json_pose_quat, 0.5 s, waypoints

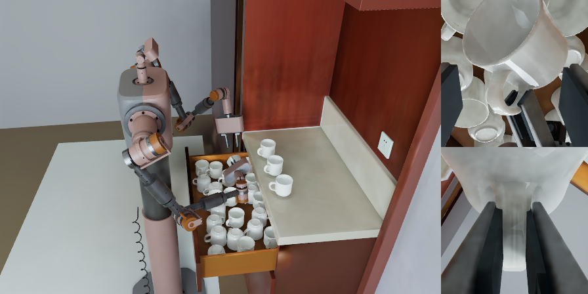R 416 80 203, 5 96 -29, -84 -12 -53, 9. L 422 159 267, 11 -27 -96, 92 -33 20, 44. Camera 111 -1554 1440, 12 82 -56, 99 -14 0
{"right": {"position": [0.416, 0.080, 0.203], "rotation": [0.531, -0.698, 0.397, 0.269], "gripper": 0.009}, "left": {"position": [0.422, 0.159, 0.267], "rotation": [0.144, 0.816, 0.559, -0.033], "gripper": 0.044}}

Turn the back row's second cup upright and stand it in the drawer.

{"right": {"position": [0.414, 0.078, 0.204], "rotation": [0.527, -0.631, 0.476, 0.311], "gripper": 0.000}, "left": {"position": [0.422, 0.154, 0.273], "rotation": [0.149, 0.797, 0.583, -0.059], "gripper": 0.043}}
